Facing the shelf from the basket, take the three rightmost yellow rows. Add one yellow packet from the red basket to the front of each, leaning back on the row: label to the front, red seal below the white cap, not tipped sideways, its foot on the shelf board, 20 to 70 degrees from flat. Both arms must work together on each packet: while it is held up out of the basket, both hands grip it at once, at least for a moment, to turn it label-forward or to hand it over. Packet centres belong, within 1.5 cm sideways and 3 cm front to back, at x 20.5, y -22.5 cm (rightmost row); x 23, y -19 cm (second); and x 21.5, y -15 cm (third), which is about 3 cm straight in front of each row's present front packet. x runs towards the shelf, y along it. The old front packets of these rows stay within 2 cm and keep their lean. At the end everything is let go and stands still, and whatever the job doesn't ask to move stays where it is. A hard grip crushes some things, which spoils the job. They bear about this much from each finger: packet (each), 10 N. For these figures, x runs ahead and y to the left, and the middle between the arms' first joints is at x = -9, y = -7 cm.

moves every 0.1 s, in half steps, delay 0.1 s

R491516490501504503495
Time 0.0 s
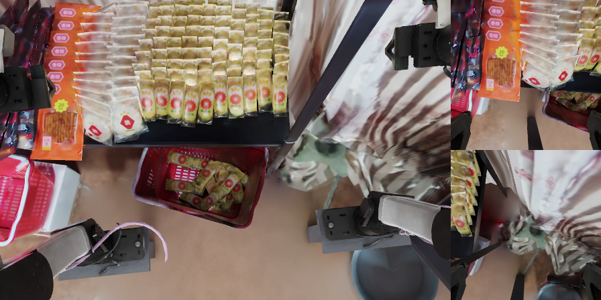C574 R589637341493588547599501511090 L415640322498590543600498509090

R483532479503506503495
R471550466504510506495
R464550463509514508495
R470538474512516507495
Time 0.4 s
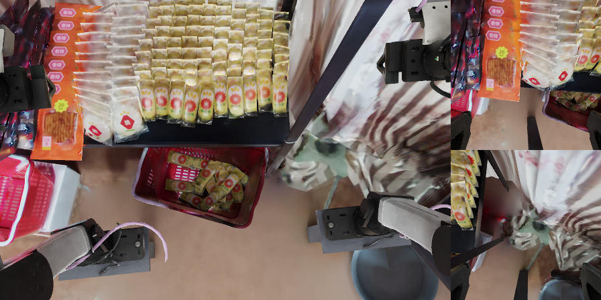C574 R586644336493589545600503509084 L415640322498590543600498509090

R470538478511520509495
R469544480513522510495
R466554472511522509495
R477536482512520507495
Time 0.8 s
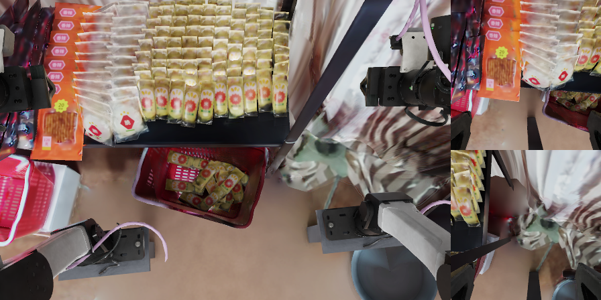C574 R581652331492588547600506505078 L415640322498590543600498509090

R478530486512520507495
R476538485513522510495
R467554475510522511495
R479538482509522508495
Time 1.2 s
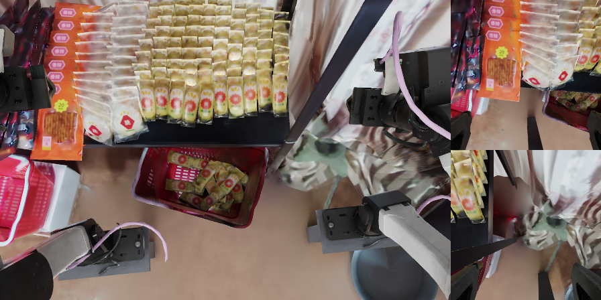C574 R575662324492586550600510499070 L415640322498590543600498509090

R480534487511524509495
R476538485511526509495
R467556475509524508495
R480538485509524508495
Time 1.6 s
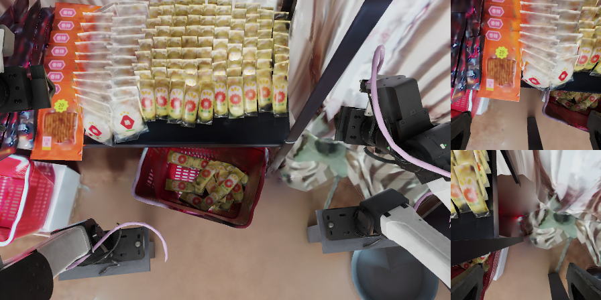C574 R569670318492585552599513494063 L415640322498590543600498509090

R481536489511528509495
R477538488511530509495
R466552479511526509495
R480536487509526508495
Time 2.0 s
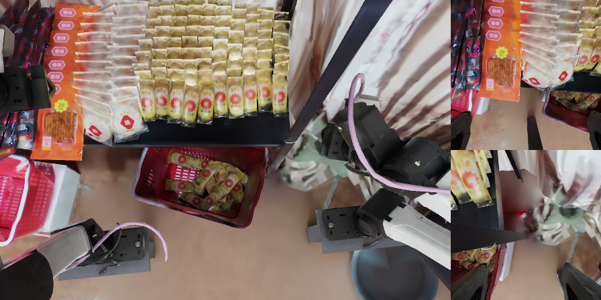C574 R564679313492584553598516489056 L415640322498590543600498509090

R479538493510530507495
R472542494510530507500
R461558485507526505500
R473542493508524506500
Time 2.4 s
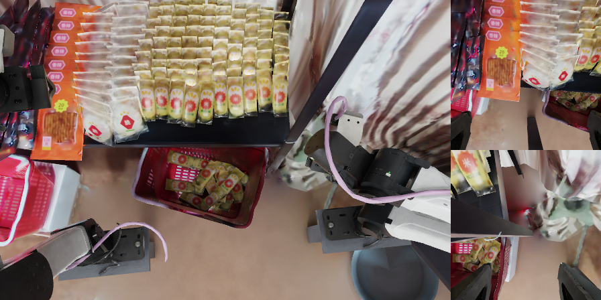C574 R558687309495584554597516483051 L415640322498590543600498509090

R469538495509526508500
R463540495509524510500
R453554488508524508500
R467542495507520505500
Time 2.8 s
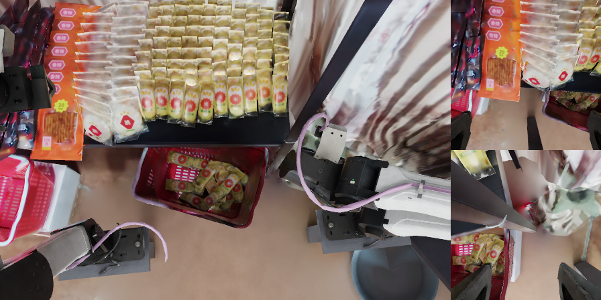C574 R553694306498584554596517477051 L415640322498590543600498509090

R464540498506520507500
R457540499507520509500
R447554492504518506500
R456536496506514507500
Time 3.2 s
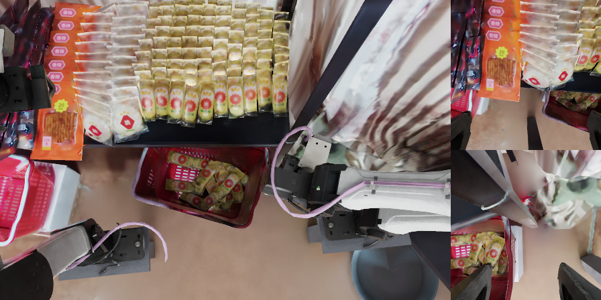C574 R546705303504585552594515469051 L415640322498590543600498509090

R445530500504514511500
R439534500503514512500
R434552496499514506500
R452540495500510504500
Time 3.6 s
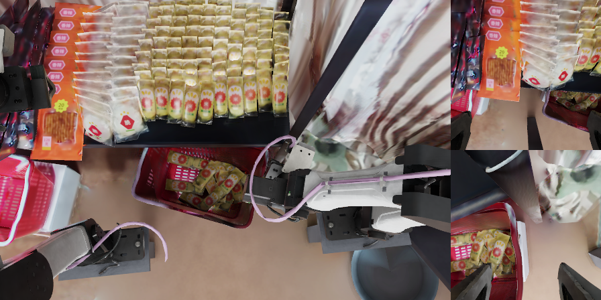C574 R539713302505586551592515464051 L415640322498590543600498509090

R450542494498512506500
R447546492494512504500
R441562490491512501500
R458546491494508499500
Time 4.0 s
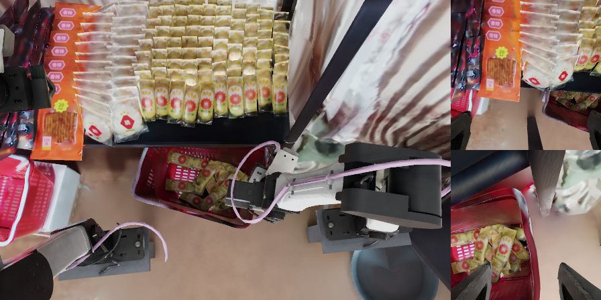C574 R530721301507587549590516459051 L415640322498590543600498509090

R461548490494508499500
R461552490492508499500
R453568488490510498500
R468552488493508497500
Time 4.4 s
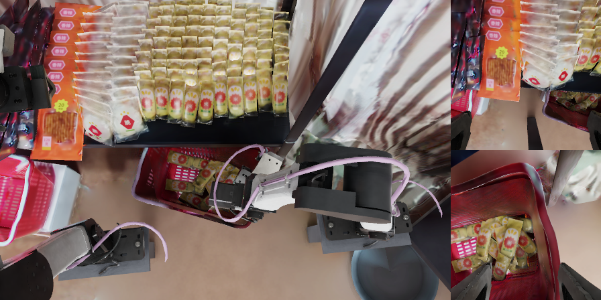C574 R522730300508589545588515455051 L415640322498590543600498509090

R470552489491508496500
R467556490489508495500
R460572492487508494500
R479556493490506493500
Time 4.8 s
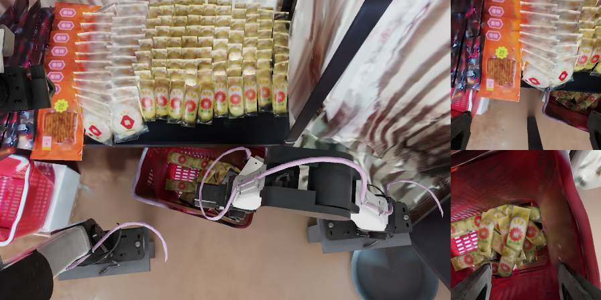C574 R515738299508591541587514452051 L415640322498590543600498509090

R482556497488506493500
R478560499486508492500
R471572501483508493500
R489558500485508489500
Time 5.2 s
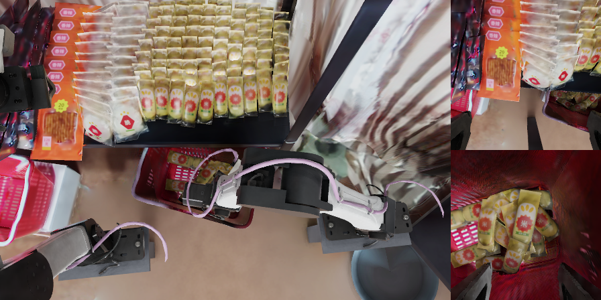C574 R506749299508593535585512449051 L415640322498590543600498509090

R503550499486506487500
R504542500486504487500
R504542502488504488500
R511540500488504486500
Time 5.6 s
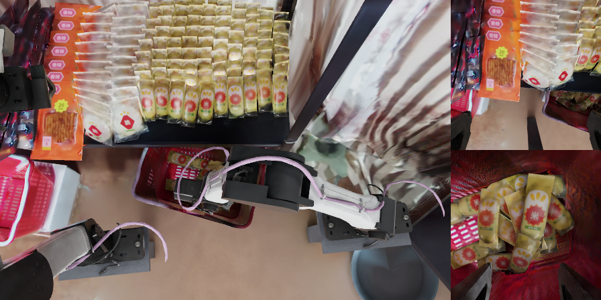C574 R501755300508595530584510446051 L415640322498590543600498509090

R516534498488502486500
R519528495491500485500
R521526496491500485500
R520526498493500486500
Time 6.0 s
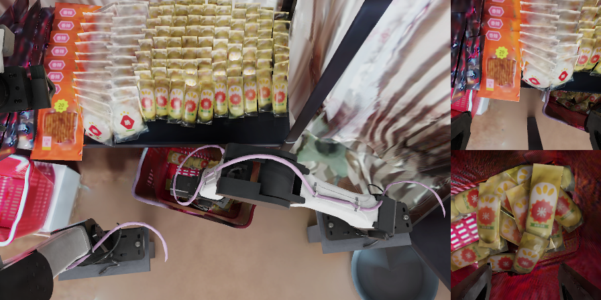C574 R498760300508596526583508444051 L415640322498590543600498509090

R522526499493500486500
R524524500493500486500
R525520498493500486500
R528516497495500487500
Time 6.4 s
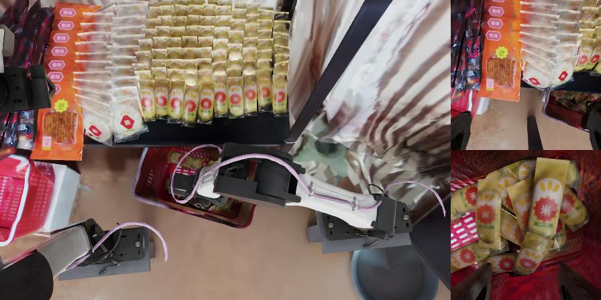C574 R497762301509597523582506444051 L415640322498590543600498509090

R530512496495500487500
R530512496496498485500
R530510496497498486500
R530510496497498486500
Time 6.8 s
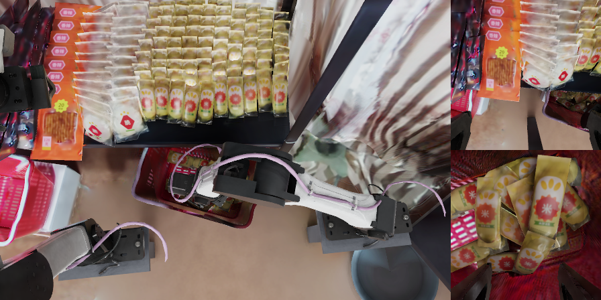C574 R496763301509597522583505444051 L415640322498590543600498509090

R528510497497500488500
R520506500499500491500
R511502500
hold
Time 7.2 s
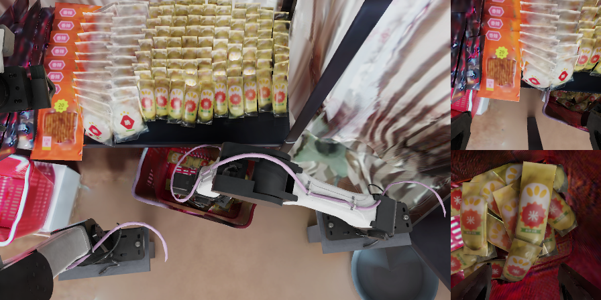C574 R500764300514597521583500444051 L415640322498590543600498509090

hold
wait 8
R504522506
R510546511501502503500
R511544509
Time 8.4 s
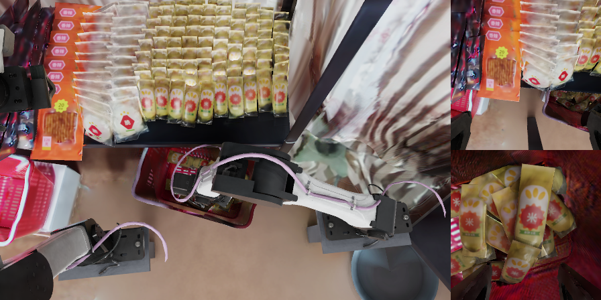C574 R501765301515597522583500444051 L415640322498590543600498509090

R515550511
R508544512501502503500
R504546511
R503536508
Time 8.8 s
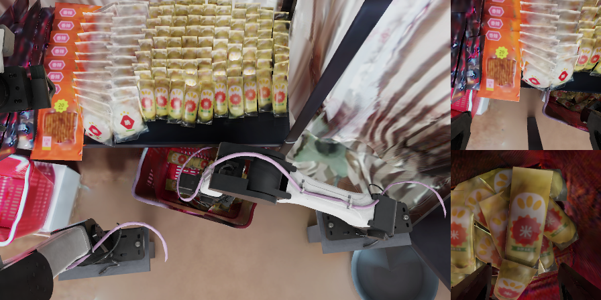C574 R503772302515596522582500443051 L415640322498590543600498509090

R499530508
R494524508
R494526508
R499526506
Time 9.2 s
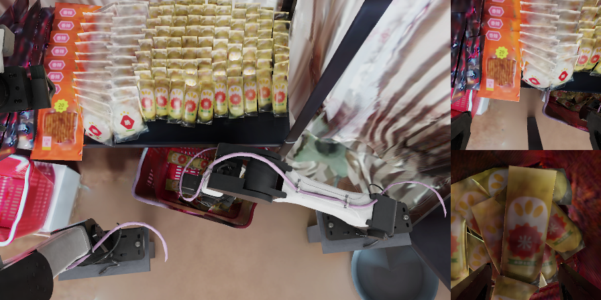C574 R504777302515596522582500443051 L415640322498590543600498509090

R502526505
R500524504
R498520506
R498516504502500501495
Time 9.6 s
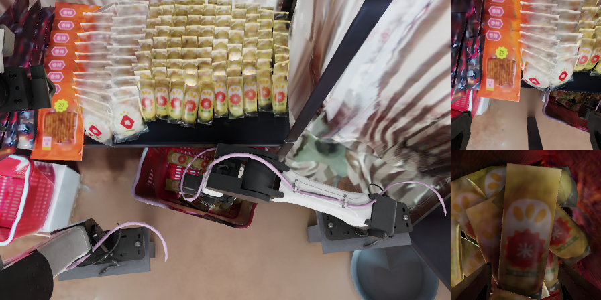C574 R504780303515596522582500443051 L415640322498590543600498509090

R500514504502500501495
R501510503502500501495
R501508503500500500495
R501508503500500500495
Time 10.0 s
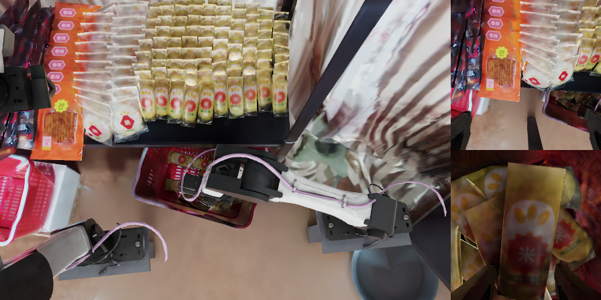C574 R504781303515596522582501443044 L415640322498590543600498509090

R499508502500500500495
R502508501500500500495
R504506500500500500495
R502502501500500500495
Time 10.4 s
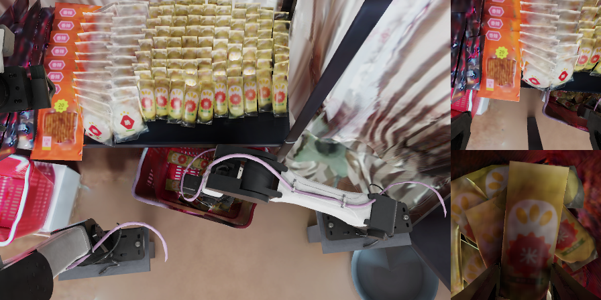C574 R504782303515596523582501443037 L415640322498590543600498509090

R502502501500500500495
R502502501500500500495
R502500501500500500495
R502500501500500500508
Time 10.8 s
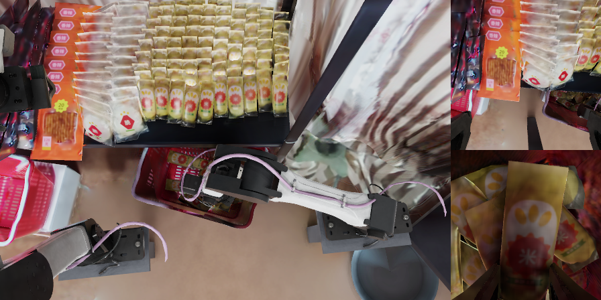C574 R504782303515596523582501443035 L415640322498590543600498509090

hold
hold
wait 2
R482478505502502505500 L515508500497502501495
R464454513502502512500 L531518498493502501495
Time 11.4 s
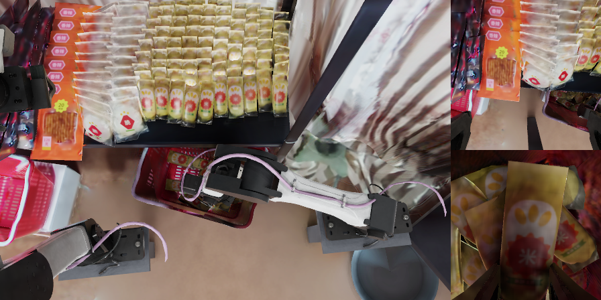C574 R504782303514596523582501443035 L415640322498590543600498509090

R465454511502500512500 L529516497494502499495
R464434513502500512500 L541522496493500501495
R461418514503500512500 L550528495490498502495
R466422509502500510500 L551528494490498502495
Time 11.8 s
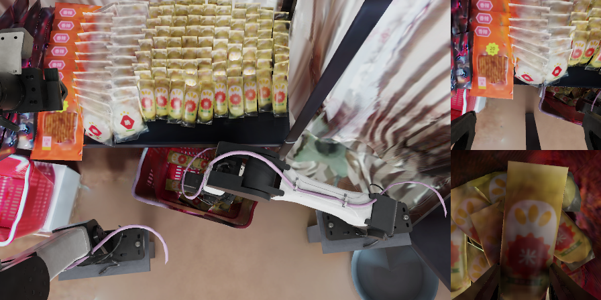C574 R504780304514596523582502442035 L420643322500592540600498506082

R473422506506498507500 L553528494490496502495
R484426502508494501500 L553530494489494504495
R499422497512492497500 L563538495488496503495
R494436499510494498500 L543530497490494502495
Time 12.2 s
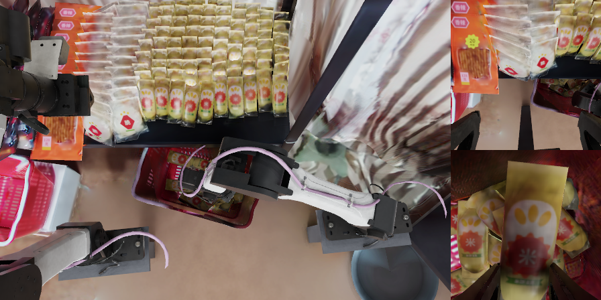C574 R503770305512596525582505443035 L433649321501594533600499500075

R492434494512490497500 L540534498489492504495
R493432491516488494500 L548536499488492503495
R504424486519486491500 L566544498485496504495
R498436490516490494500 L544534499488496503495
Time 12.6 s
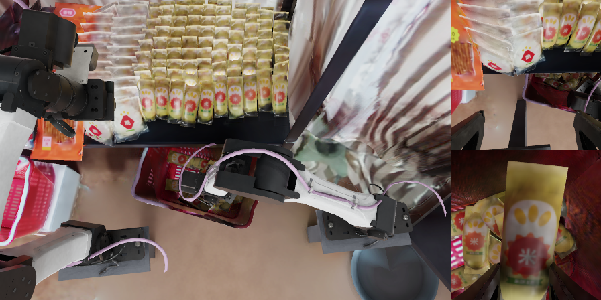C574 R505764305514594531584505446035 L443654320501596528600499499068

R496434494518490495500 L542536499488494503495
R497432497519490495500 L547536496487494505495
R501422494523488492500 L565544495484498506495
R493434495517490496500 L545536496487496505495
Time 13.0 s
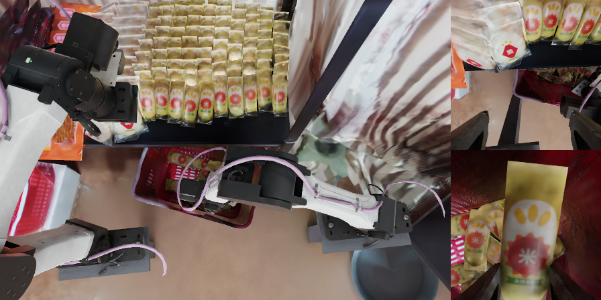C574 R507757303517591539587505452035 L452660320501598521600500496061

R492432494517492496500 L543534497489494506500
R498430495519492495500 L547534496489494504500
R506422492523490492500 L563544495484498506500
R499434493518492495500 L547532496488498503500
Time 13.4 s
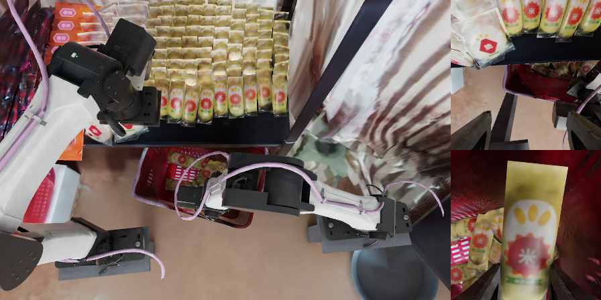C574 R508751303517586547590505457035 L461666319499599514600501495058

R498434495519492495500 L548528499488496503500
R502432496520492493500 L556524500489496500500
R503422493523488492500 L574532499487500501500
R499432493518490495500 L557526494488500502500
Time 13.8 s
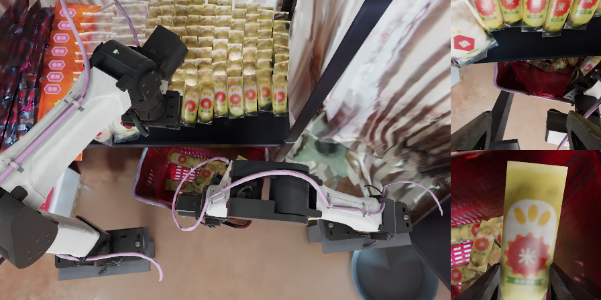C574 R509745302519581555592505462035 L470672319497600508600503493058

R500432496519492495500 L556524496488498502500
R503430497519492495500 L559524495487498501500
R509422495523488492500 L573532497484500502500
R502432494519490495500 L554528491486500503500
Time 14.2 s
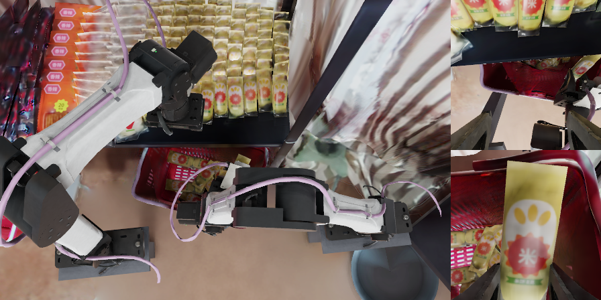C574 R510738301519576562594504467035 L480677319497600503600503491058

R501430498519490495500 L553528488484498502500
R504428502520490493500 L557526490484498502500
R508420501523488492500 L571532491481500503500
R503432499519490497500 L552528485483500504500
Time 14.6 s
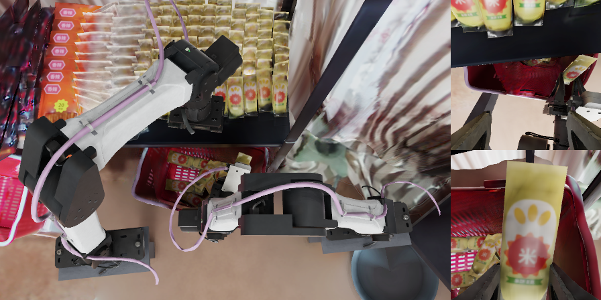C574 R511732301518570569596502472035 L491683320497600497599502489058

R502430505518488495500 L547530481482500505500
R505428513518486493500 L549528482480500507500
R506422516521486492500 L560532487480502507500
R502432512518486495500 L547530481482502507500
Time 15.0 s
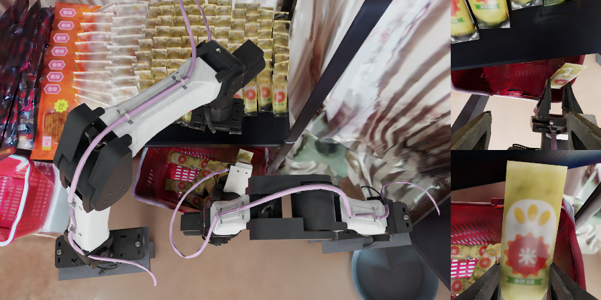C574 R512725302517564575597501477035 L501688320497600492599502486058

R500438515516486494500 L533526475482500507500
R501444518511486494500 L523518477483498508500
R498446519511488494500 L525516482484498506500
R493450517510488498500 L521518481483500508500
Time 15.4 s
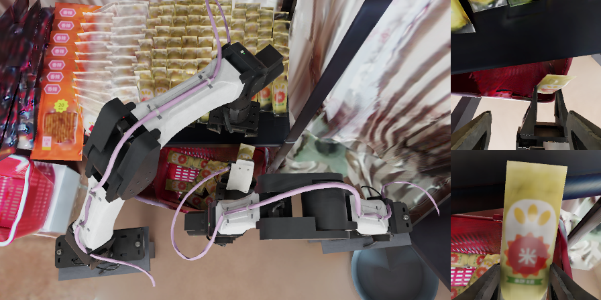C574 R514719304515559580599497483035 L509693319497599487599501484058

R491454516509490499500 L516516478485500509500
R492460514508492501500 L509512478485500509500
R490462513507494503500 L505510478487498510500
R488462512507494503500 L504508480487498510500
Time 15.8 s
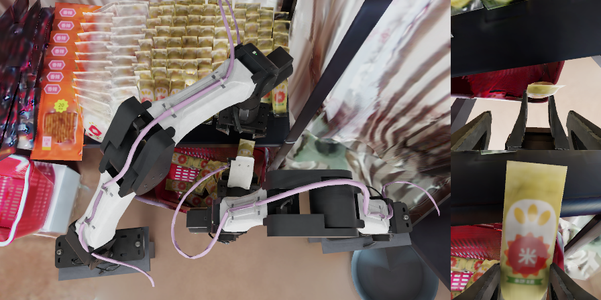C574 R515716306514556582599495487035 L513695319497599484599500483058

R491462511507494503500 L504510480487498510500
R491462511507494505500 L504512480487500510500
R491466507507496505500 L498510480487500510500
R489470504504496506500 L493506480490498509500
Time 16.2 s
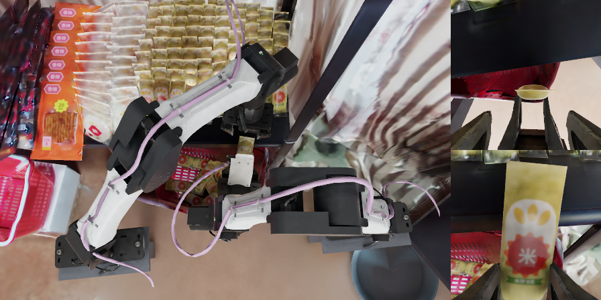C574 R515715308513555583599493489035 L516696319497598482598500483058

R488472503504498506500 L491504481490498509500
R488474502504498506500 L490502483490498509500
R488474502503498508500 L490502483490498509500
R490476502504498506500 L490502483492498509500
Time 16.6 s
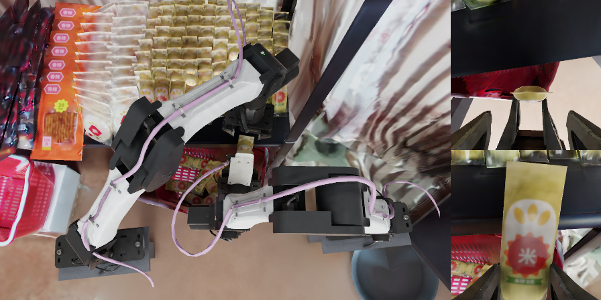C574 R514713308512554583599494490035 L516697319496598481599500483058

R494484499 L489504484492498508500
R500496500 L492502488495500507500
L494500493
hold
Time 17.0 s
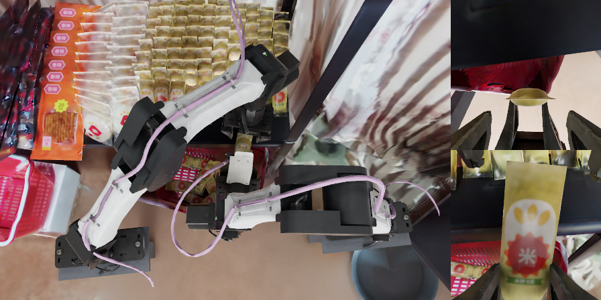C574 R513711308510553584599497490035 L515697317493597478599503483058

hold
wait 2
L504518495504502502500
L508536491507506503500
L507536490507506503500
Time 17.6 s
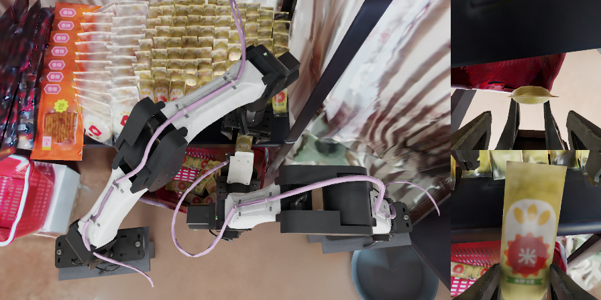C574 R513711308510553584599496490035 L515697316492597477598504483058

L503542493506504502500
L501538503506500501500
L497536507506500501500
L496532509
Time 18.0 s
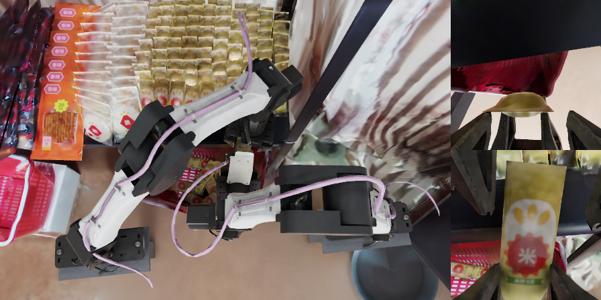C574 R513711308510553584599496490035 L516703313490597478598505481058

L497528507
L497522507
L495518507504500500495
L497514507504500500495
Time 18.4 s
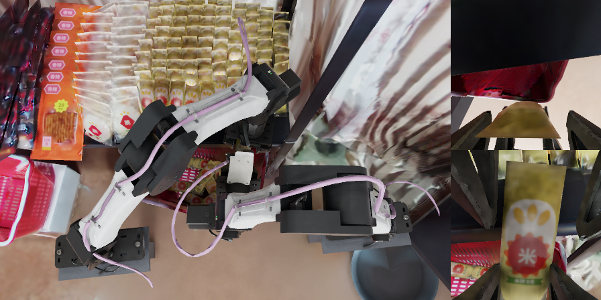C574 R513711308510553584599496490035 L516706313491597478598505481058

L496512505504500500495
L496508505504500502495
L496506505504500502495
L495504507504500502495
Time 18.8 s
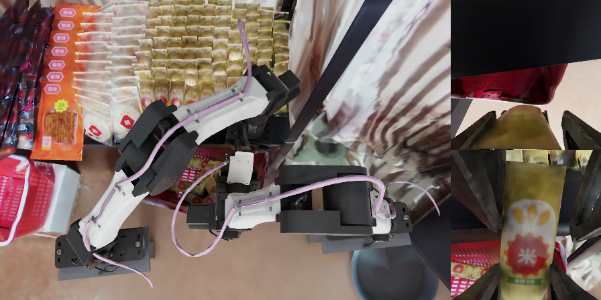C574 R513711308510553584599496490035 L516707313491597479598505481049

L496504505
L496504505
L497504503
hold
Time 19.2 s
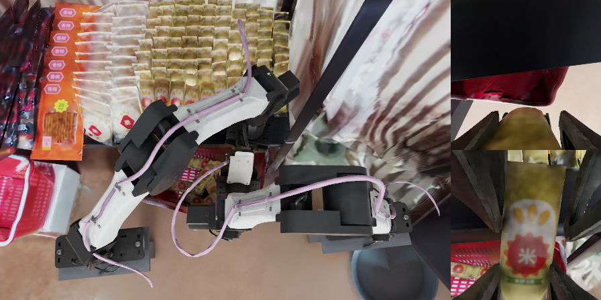C574 R513711308510553584599496490035 L515707313490597480598506481046

hold
L499498502501500498495
L500498500501500498495
L500496500501500498495
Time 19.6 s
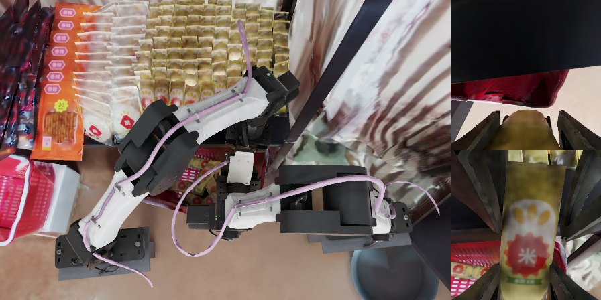C574 R513711308510553584599496490035 L515708313490598480598506481044

L501494503501500498495
L503492503501500498495
L503492503501500498495
L504492502501500498495
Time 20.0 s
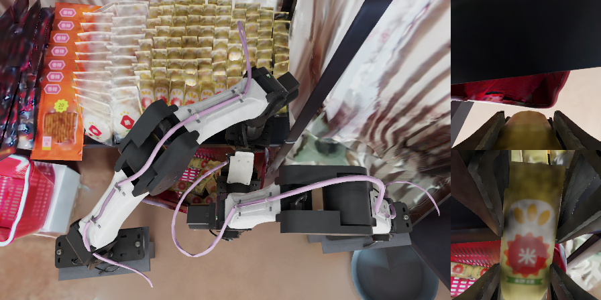C574 R514711308510553584599496490035 L515708313490597480598507481036

L504492500499500497495
L504492500499500497495
L504492500499500497495
L504492502501500498495
